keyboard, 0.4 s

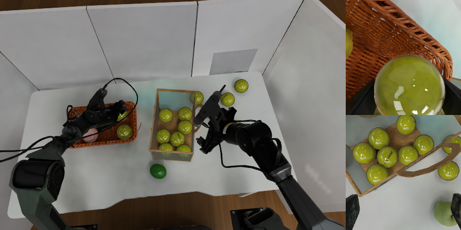R 106 675 272, -32 87 38, 60 -12 79, 89. L -238 855 414, 30 82 49, 66 -55 51, 64. Camera 956, -1 90 43, 100 1 0

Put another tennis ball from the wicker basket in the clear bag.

R> d62 f69 w60 k3 e16 j3 L> d68 r95 w1 i11 e18 j14 x14
